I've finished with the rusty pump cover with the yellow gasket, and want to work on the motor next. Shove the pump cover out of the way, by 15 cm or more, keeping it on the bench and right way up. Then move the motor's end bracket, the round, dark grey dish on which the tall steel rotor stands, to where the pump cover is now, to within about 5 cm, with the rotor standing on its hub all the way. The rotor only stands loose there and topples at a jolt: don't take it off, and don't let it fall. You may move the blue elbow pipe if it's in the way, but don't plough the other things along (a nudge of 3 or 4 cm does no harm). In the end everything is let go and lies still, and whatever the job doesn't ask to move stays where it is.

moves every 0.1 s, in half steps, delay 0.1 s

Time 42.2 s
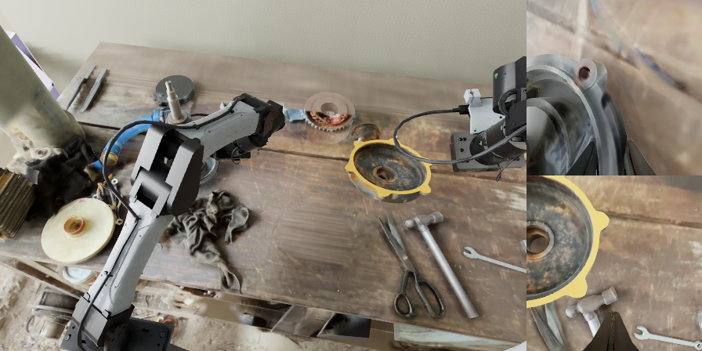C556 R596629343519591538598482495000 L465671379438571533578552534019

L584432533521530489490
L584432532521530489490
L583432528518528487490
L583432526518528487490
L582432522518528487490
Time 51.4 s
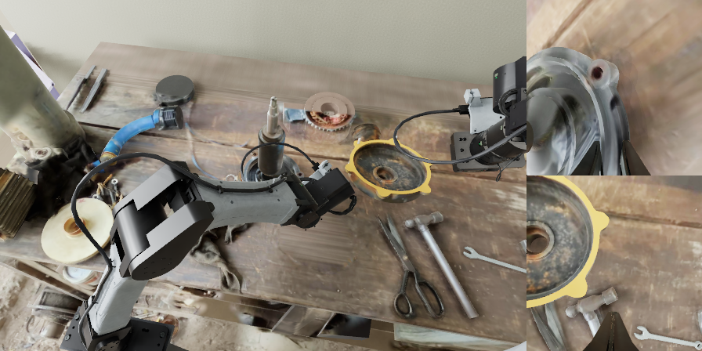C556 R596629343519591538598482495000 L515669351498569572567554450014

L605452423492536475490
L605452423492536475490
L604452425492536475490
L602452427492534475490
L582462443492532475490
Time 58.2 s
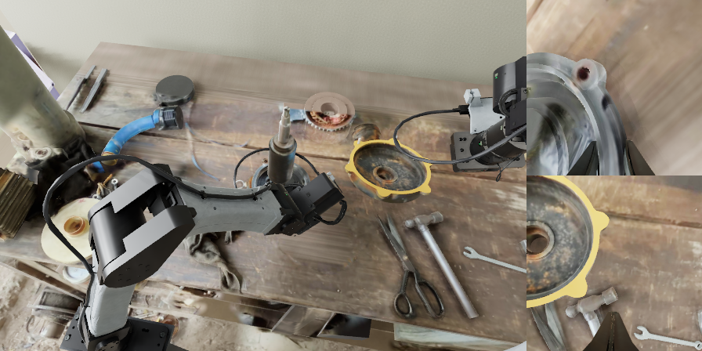C556 R596629343519591538598482495000 L518671344518575563557544431018

L580440467512506488490
L584440465512510486490
L585440460512512484490
L586440456512514484490
L588440456512514484490
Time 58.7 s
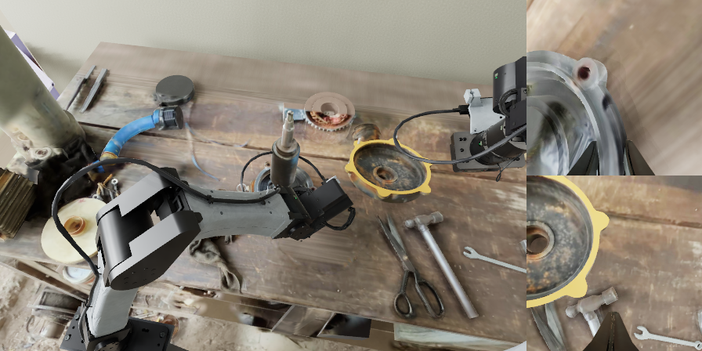C556 R596629343519591538598482495000 L520671341516576563557545431018

L590440454511514482490
L590440454511514482490
L590440452511516482490
L590440452511516482490
L589440450511514482490
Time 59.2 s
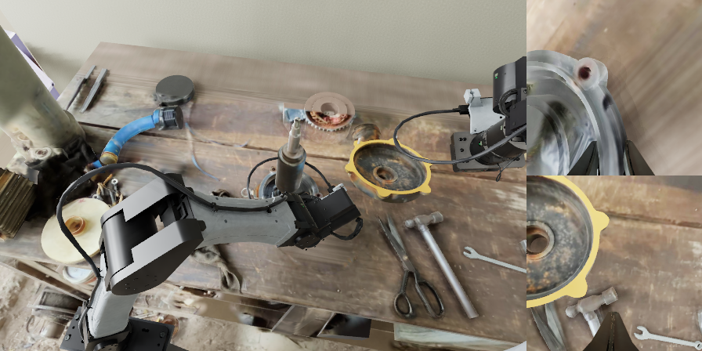C556 R596629343519591538598482495000 L523671337517576563555546430017

L589442450511514482490
L589440450511514480490
L589442448511514480490
L589442448511514480490
L589442448509514480490
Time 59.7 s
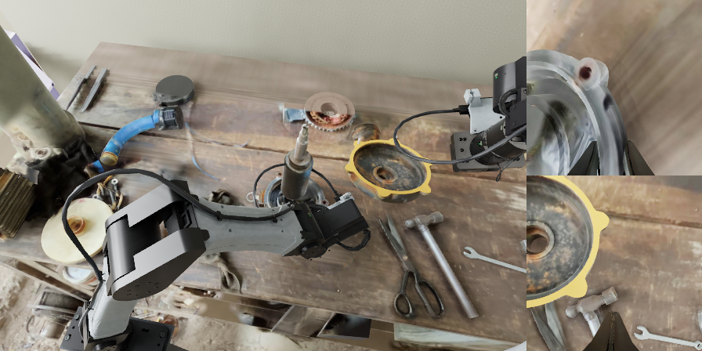C556 R596629343519591538598482495000 L526671332518576563553546429017

L589442446509514480490
L588442444509514480490
L588444444509514480490
L588444442509514480490
L588444442509514480490
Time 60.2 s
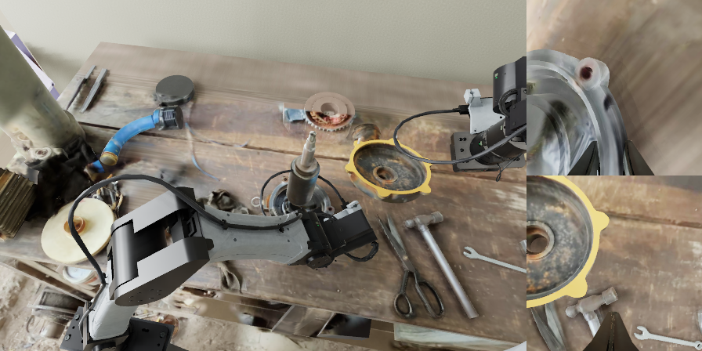C556 R596629343519591538598482495000 L529671328519575563552547429017

L588444440509514480490
L588444440509514480490
L586444438507514479490
L586444438507514479490
L586446438507514479490
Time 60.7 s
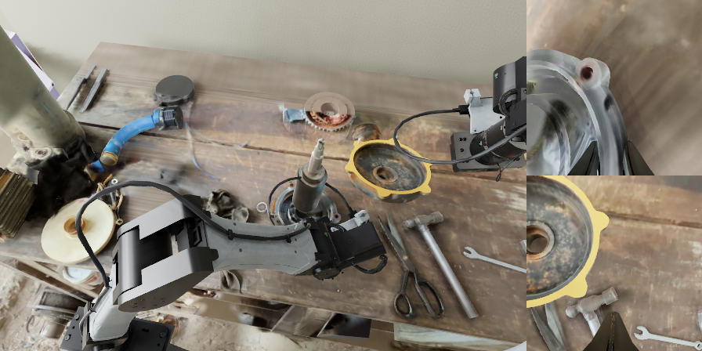C556 R596629343519591538598482495000 L531671323520575563550547428017

L586446438507512479490
L585446436507514479490
L585446434507512479490
L585446432507514479490
L585446432507512479490
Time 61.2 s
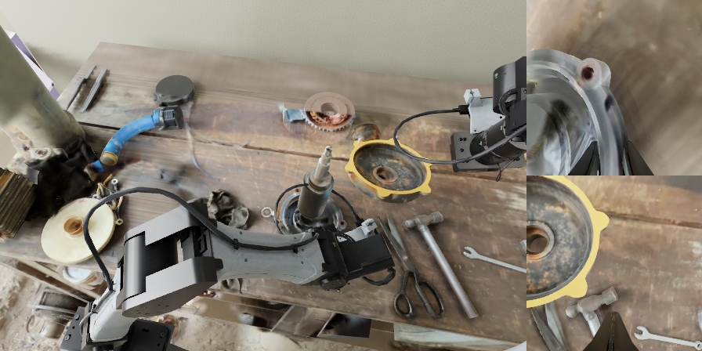C556 R596629343519591538598482495000 L534671319521575563550548427017

L584448430505514479490
L583448433505512479490
L582448431505512479490
L582448431505512477490
L582448429505512477490
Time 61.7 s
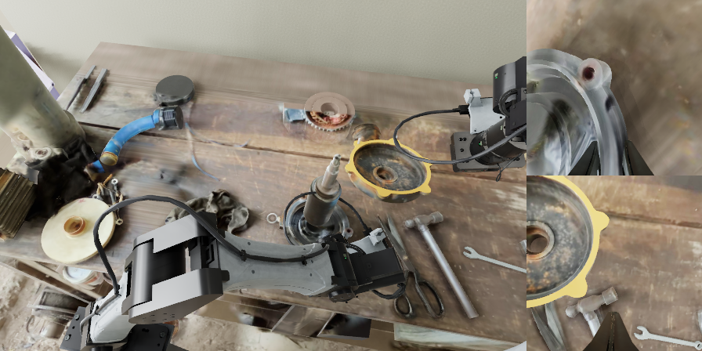C556 R596629343519591538598482495000 L537671314521574564549549427017

L580446429505512477490
L578444431505512477490
L561454450505512477490
L548462468505512477490
L535468478505510479490
